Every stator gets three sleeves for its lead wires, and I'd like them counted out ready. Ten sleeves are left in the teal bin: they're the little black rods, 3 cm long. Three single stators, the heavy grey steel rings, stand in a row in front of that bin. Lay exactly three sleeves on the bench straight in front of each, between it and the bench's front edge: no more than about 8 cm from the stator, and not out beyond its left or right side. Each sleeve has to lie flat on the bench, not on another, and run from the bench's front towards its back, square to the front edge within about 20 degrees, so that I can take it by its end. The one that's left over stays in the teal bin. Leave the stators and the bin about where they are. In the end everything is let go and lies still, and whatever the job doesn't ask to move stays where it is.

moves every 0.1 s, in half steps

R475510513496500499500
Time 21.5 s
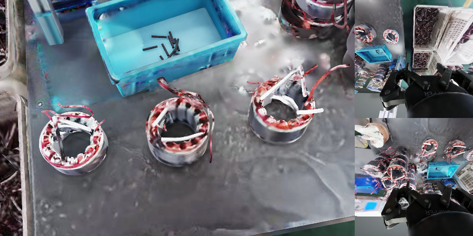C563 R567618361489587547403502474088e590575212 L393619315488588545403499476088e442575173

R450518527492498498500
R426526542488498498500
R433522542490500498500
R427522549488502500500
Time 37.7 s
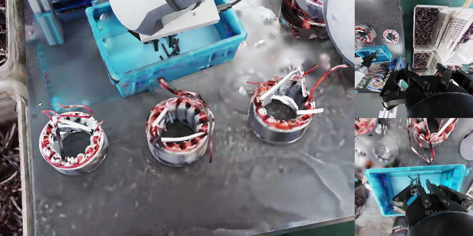C563 R487695390498600499406498466024e549564313 L393619315488588545403499476088e442575173

R516554493503450496500
R515564495503464496500
R513564495501476496500
R511556496500484498500
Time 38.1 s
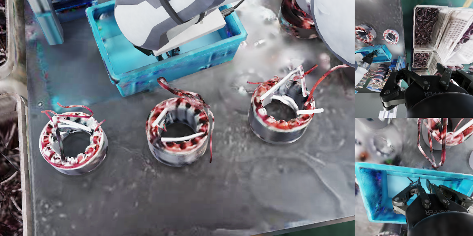C563 R488703389499600499412499453024e548567316 L393619315488588545403499476088e442575173

R508544500502488498500
R508534502502490498500
R510526502502490498500
R510522502502492498500
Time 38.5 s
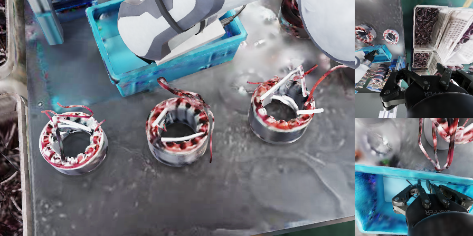C563 R488709388499600499412498452024e547569319 L393619315488588545403499476088e442575173

R509516504502492498500
R511514504502492498500
R511514504502492498500
R511514506503492496500
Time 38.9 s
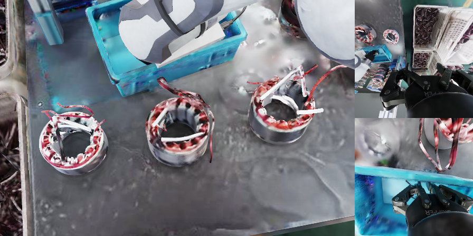C563 R488711388499600499412498452024e547570320 L393619315488588545403499476088e442575173

R511514504503492496500
R511512506503492496500
R509512506502492498500
R509508506502494498500
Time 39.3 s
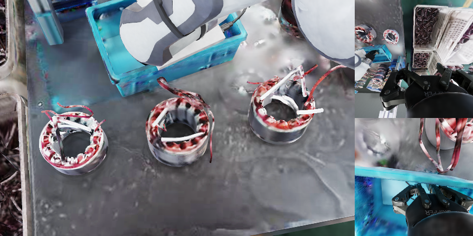C563 R488712388499600499412498452024e546571320 L393619315488588545403499476088e442575173

R509506508502494498500
R511504508502494498500
R511504508502494498500
R511502506502494498500
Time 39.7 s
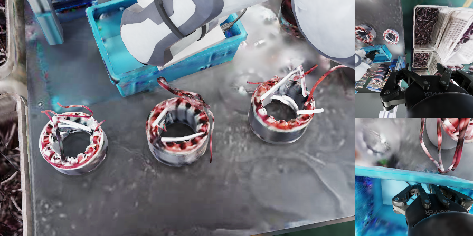C563 R488712388499600499413499451024e546571320 L393619315488588545403499476088e442575173

R507502505502494498500
R504502501
hold
R497500495
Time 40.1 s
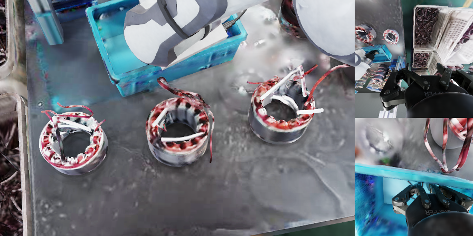C563 R489713389500600500414500450024e547571321 L393619315488588545403499476088e442575173

R499500496
hold
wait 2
R502476498
R505452497
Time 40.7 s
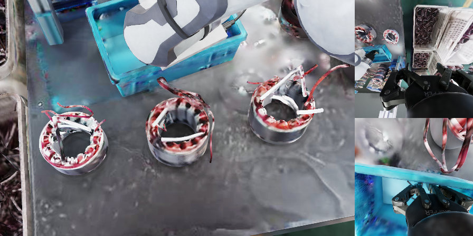C563 R489712389500600500414499449024e547571321 L393619315488588545403499476088e442575173

R504416503
R505384507
R506358511
R503346515
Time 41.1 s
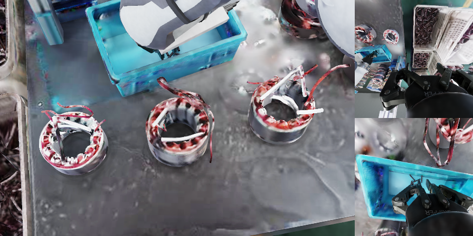C563 R489700392500600502414501448024e550567317 L393619315488588545403499476088e442575173

R497364514
R491388513
R489430502493502503500
R489462496491502502500
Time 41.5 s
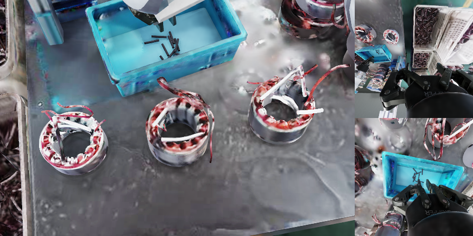C563 R489685396501600503415503448024e553562311 L393619315488588545403499476088e442575173

R490482490491502502500
R490488488491504502500
R490488488493504503500
R490488488493504505500
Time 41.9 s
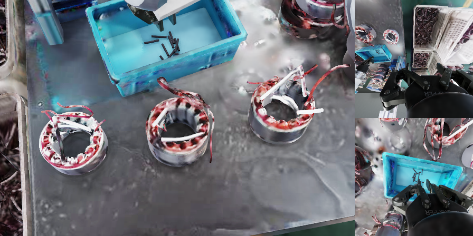C563 R489684395501600502414502449024e553562311 L393619315488588545403499476088e442575173

R489488492493502503500
R493490495
R496492497
R498498498
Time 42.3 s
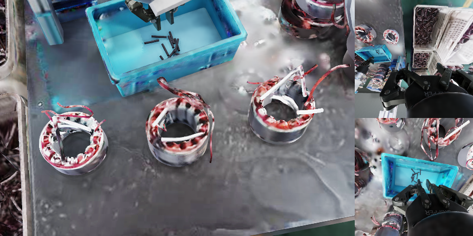C563 R488683395500600499414500449024e553562311 L393619315488588545403499476088e442575173

hold
hold
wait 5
R498514518500504500493
R493524537500508500493
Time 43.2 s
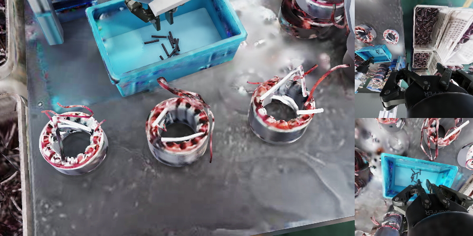C563 R488683395500600499414500449020e553562312 L393619315488588545403499476088e442575173

R489552545502512500493
R482578549502516500500
R477578544502516500500
R476590538502516500500
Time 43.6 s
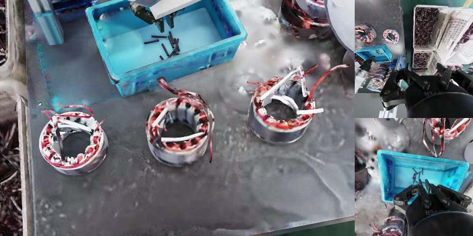C563 R489691398500600498412499453017e550566316 L393619315488588545403499476088e442575173

R477592534502514500500
R482582531504512501500
R484576527504510501500
R487564524504508499500
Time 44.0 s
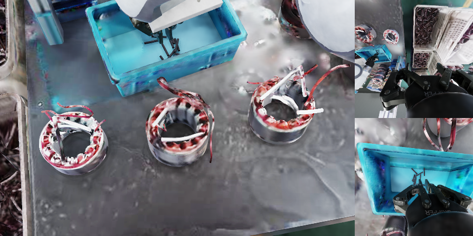C563 R488703400500600497410499456017e547572322 L393619315488588545403499476088e442575173

R487554522504506499500
R487544522506506499500
R488538520506506499500
R488534520506506499500
